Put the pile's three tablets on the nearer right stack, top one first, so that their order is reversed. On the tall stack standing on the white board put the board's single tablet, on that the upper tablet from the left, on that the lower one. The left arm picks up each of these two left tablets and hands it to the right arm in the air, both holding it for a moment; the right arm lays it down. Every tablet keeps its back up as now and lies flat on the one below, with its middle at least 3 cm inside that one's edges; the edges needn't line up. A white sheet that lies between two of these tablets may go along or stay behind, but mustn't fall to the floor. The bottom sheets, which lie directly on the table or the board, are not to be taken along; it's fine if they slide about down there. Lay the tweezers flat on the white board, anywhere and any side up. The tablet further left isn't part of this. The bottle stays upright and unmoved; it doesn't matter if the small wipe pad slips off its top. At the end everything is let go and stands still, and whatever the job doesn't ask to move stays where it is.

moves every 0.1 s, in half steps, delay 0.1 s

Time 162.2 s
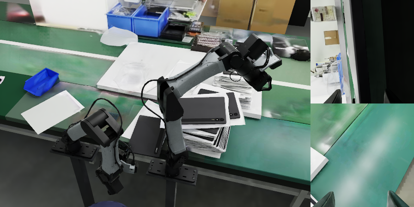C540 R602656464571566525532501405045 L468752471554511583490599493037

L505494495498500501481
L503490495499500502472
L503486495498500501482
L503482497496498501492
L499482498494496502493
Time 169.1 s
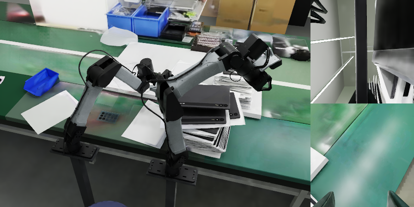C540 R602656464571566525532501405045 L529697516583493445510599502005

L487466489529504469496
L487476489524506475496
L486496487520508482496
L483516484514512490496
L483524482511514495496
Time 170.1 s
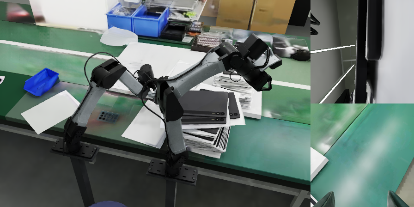C540 R602656464571566525532501405045 L528705514580494440511599504023

L487500489509508495500
L487498489511506493523
L487494489514506490523
L467488507515500488512
L446480523517492485500
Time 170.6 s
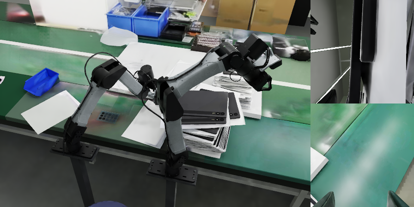C540 R602656464571566525532501405045 L528706514580494440510599503046

L431480537517486487500
L425470543517484487500
L447454527521492484500
L467456509521498484500
L485464492519504487500
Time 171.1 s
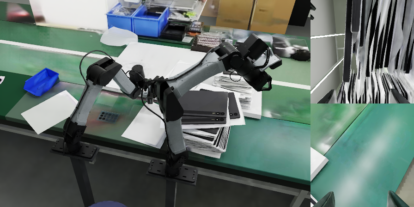C540 R602656464571566525532501405045 L518709523586495449507600502046

L492470486517508487500
L493470483517508487500
L491470484517508487500
L492470486517508487500
L492470486516508490500
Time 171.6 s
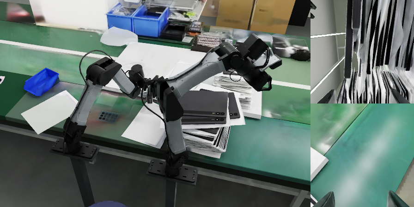C540 R602656464571566525532501405045 L518709522586495449508600503046

L492470486516508490500
L492472486516508490500
L490470486517508487500
L490470486517508487500
L490470486517508487500
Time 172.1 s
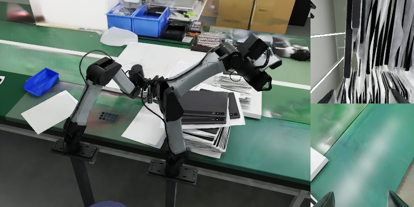C540 R602656464571566525532501405045 L518709523586495449507600502046

L492470486518508489500
L492472486516508490500
L492472486516508490500
L492470486517508487500
L492470486517508487500
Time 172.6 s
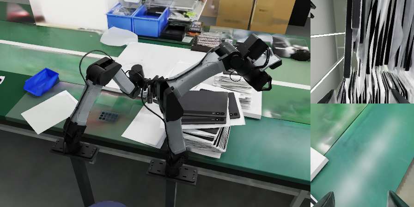C540 R602656464571566525532501405045 L518709523586495449507600502046

L479456514508494498500
L466442542498482509500
L451422557495474512500
L439408566498470509500
L432406554503472505500
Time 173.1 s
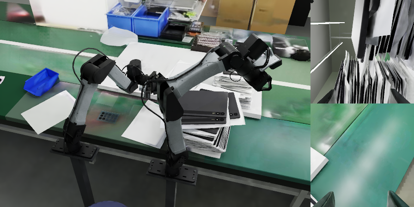C540 R602656464571566525532501405045 L514703529590498457500600496046

L429412538507476502500
L448436516510486499500
L469456502512496497500
L489476490513504494500
L496484486512508493500
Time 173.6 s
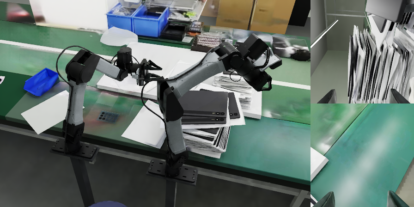C540 R602656464571566525532501405045 L505693537596502472495600492046

L496478486514508492500
L496478486516508491500
L496478486516508491500
L496476486516508490500
L497474488516508490500
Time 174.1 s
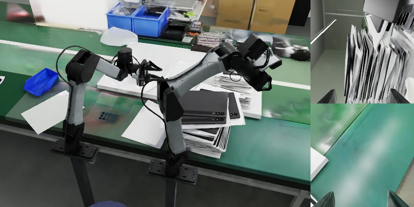C540 R602656464571566525532501405045 L505693537596503472494599492046

L497474488516508490500
L497474488516508490500
L497474488516508490500
L497474488516508490500
L497474488516508490500
L497474488516508490500
L497476488514508490500
L497480490512506493500
L498486492509504495500
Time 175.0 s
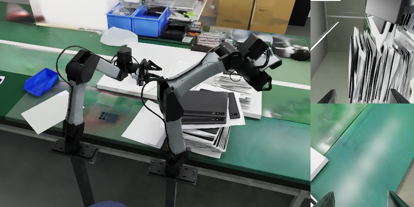C540 R602656464571566525532501405045 L505692536595501470497600495046

L498488494507502496500
L499488496507502496500
L497488497507502496500
L497490497505502497500
L498490494505502497500
L499490496505502497500
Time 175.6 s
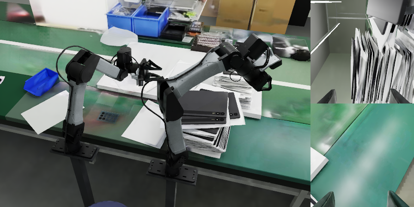C540 R602656464571566525532501405045 L505691536595501470498600497046

L499490496
L499492496
L499492496
L499492496
L499492496
L499492496
L499492496
L497492497
L497494497
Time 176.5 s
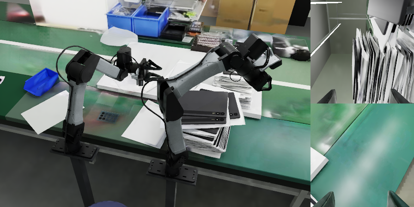C540 R602656464571566525532501405045 L505691536595501470499600498046

L499494498
L499494498
L499496498
L499494498
L499496498
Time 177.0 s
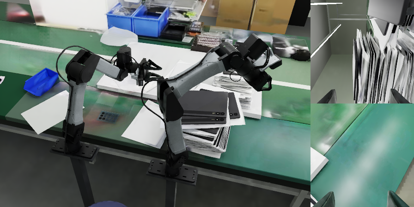C540 R602656464571566525532501405045 L505691536595500469499600498046

L499496498
L498496499
L498496499
L498496499
L499496498
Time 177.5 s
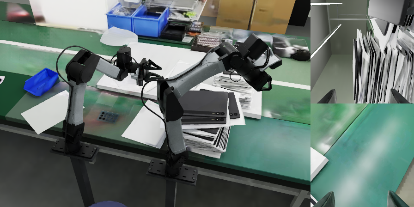C540 R602656464571566525532501405045 L505691536595500469499600498046

L499496498
L499496498
L499496498
L499496498
L499496498
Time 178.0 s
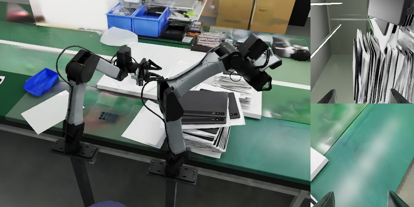C540 R602656464571566525532501405045 L505691536595500469499600498046

L498496501
L498496501
hold
L499496498
L499496498
done
